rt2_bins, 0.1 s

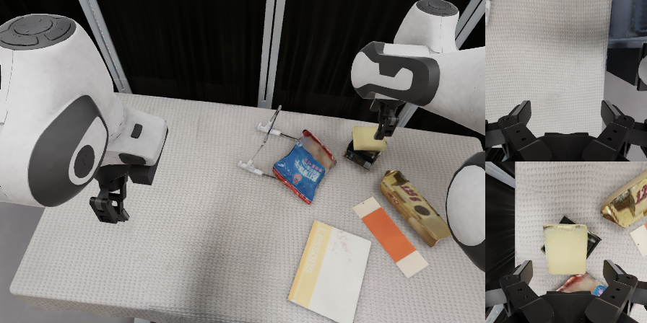R 675 -245 144, 2 -1 -100, -100 -4 -2, 85. L 328 250 305, 1 2 -100, -100 1 -1, 85. Camera 85 25 831, 53 7 -85, 13 -99 0

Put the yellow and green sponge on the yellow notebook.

0 128 128 128 128 128 127 0 128 128 128 128 128 128 0
